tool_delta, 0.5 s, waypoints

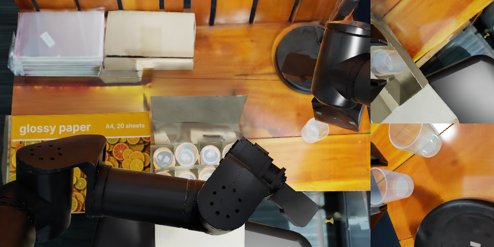R 358 929 248, 34 93 -16, 42 0 91, 50. L 107 906 96, 1 100 0, -63 0 -78, 48. Camera 990, 0 97 23, 100 0 0

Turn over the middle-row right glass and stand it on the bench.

R492500454500500500499 L500500500500500500501
